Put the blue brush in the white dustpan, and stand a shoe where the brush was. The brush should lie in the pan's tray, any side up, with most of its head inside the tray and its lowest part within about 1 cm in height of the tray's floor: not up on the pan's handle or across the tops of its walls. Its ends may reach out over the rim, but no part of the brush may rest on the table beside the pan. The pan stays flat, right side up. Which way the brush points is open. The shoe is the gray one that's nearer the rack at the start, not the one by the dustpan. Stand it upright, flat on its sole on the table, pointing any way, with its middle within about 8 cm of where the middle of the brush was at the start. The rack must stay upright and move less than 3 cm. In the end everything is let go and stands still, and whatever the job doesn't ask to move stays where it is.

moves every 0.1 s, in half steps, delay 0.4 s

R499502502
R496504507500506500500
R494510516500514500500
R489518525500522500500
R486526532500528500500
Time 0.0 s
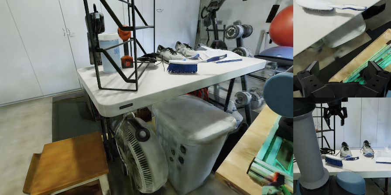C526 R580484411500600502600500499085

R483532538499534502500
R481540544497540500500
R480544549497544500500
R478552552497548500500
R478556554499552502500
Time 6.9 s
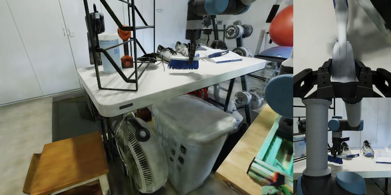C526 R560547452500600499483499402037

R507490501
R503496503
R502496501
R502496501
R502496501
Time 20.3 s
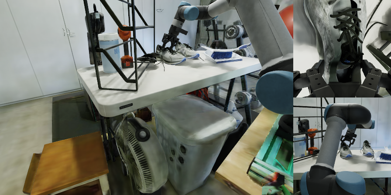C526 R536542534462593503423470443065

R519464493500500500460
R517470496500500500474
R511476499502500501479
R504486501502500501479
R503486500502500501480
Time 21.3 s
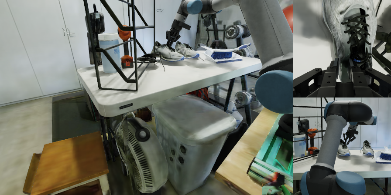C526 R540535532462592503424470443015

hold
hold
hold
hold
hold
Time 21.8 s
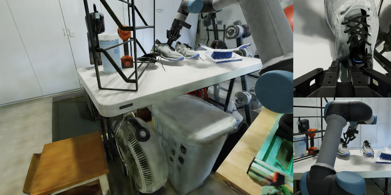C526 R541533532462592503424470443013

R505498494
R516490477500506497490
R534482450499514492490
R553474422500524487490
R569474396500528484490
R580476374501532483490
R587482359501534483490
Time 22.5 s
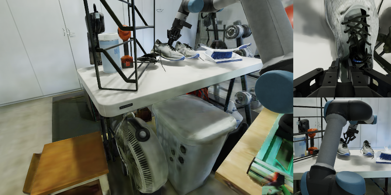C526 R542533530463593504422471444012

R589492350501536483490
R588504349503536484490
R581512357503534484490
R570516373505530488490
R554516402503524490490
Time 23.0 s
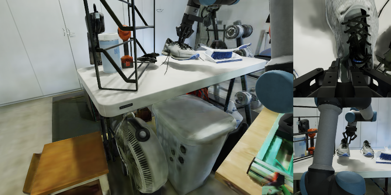C526 R558528504477597511408482464012

R534512437502514494490
R518508473501506496490
R506502492
hold
hold
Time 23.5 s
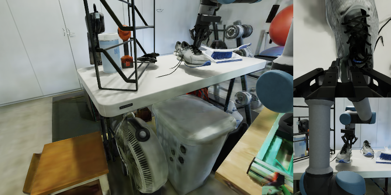C526 R574530475490598518401492486012

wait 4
R500510494
R499516489
R500522487
R499520489
R499522492
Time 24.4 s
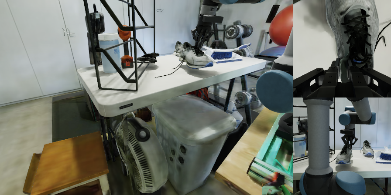C526 R575531473491598518401494487012

R500522494
R500522497
R498524499
R500520500
R500518500
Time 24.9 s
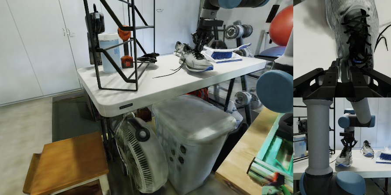C526 R575535471491598518401494487012

R500512500
R498512499
R500508500499500502522
R500508500499500502522
R500506500500500500522
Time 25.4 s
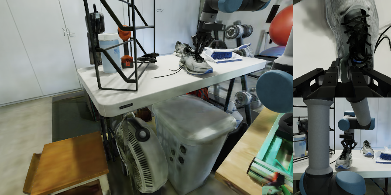C526 R575538471491598519401494487012

R498506499498500499512
R500492497
R501480496
R501478496
R503474497500500500540
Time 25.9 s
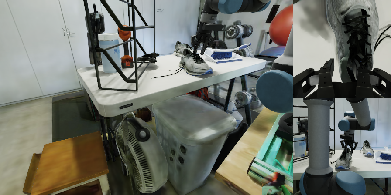C526 R575539471491598519401493487034

R503470497502500501540
R504462495502500501540
R504464495502500501536
R503474500501500498524
R502486501501500498512
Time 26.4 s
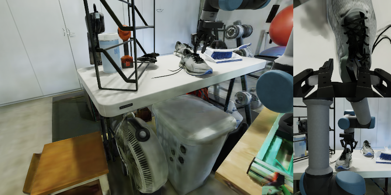C526 R575536470491598517401493487043

R502494501
R500496500
R500496500
R500496500
R500496500
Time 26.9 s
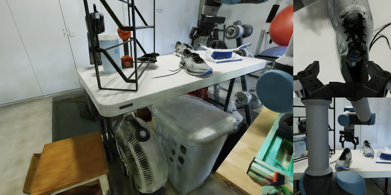C526 R576531469492598518401494487085

hold
R507464488
R523402457
R529376441
R519416459
R506474487
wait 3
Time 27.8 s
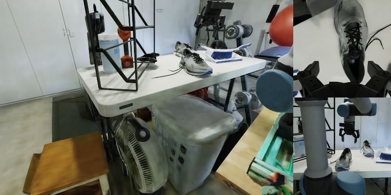C526 R579516462492598518401494487085

hold
hold
hold
hold
hold
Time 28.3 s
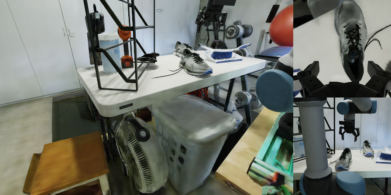C526 R580514461492598518401494487085

hold
hold
hold
hold
hold
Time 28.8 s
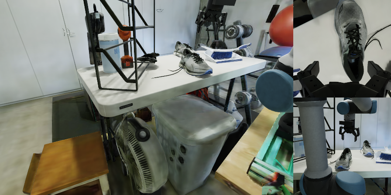C526 R580514461491598518401494487085

done
